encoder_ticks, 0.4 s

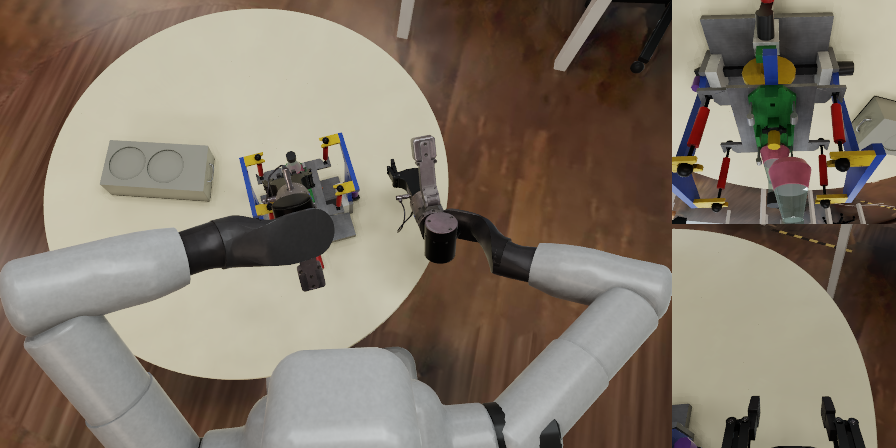R joints 81 55 -109 -111 99 -4 -51, 544 -199 150, 86 5 -50, 6 -100 0, 52. L joints -131 20 120 -109 6 8 -67, 472 57 300, 64 10 -76, -16 99 0, 22. Camera 63 -4 1176, 33 -2 -94, -11 -99 -2
2968,2674,809,780,3176,1999,1466,52,556,2276,3417,810,2114,2139,1284,22

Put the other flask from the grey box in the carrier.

2968,2674,809,780,3176,1999,1466,52,586,2227,3415,786,2115,2210,1283,0
